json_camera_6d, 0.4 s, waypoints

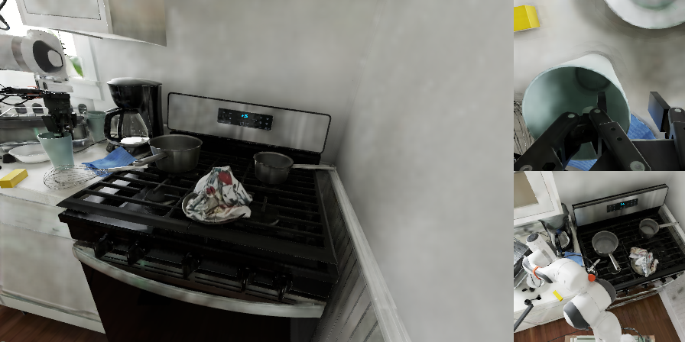R -726 -122 787, -9 94 33, -15 -34 93, 46. Camera 412, 12 -90 -43
{"arm": {"position": [-0.726, -0.122, 0.787], "rotation": [-0.984, -0.036, -0.175, -0.153, -0.338, 0.929], "gripper": 0.046}}

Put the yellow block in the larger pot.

{"arm": {"position": [-0.715, -0.159, 0.755], "rotation": [-0.979, -0.015, -0.202, -0.184, -0.356, 0.916], "gripper": 0.047}}
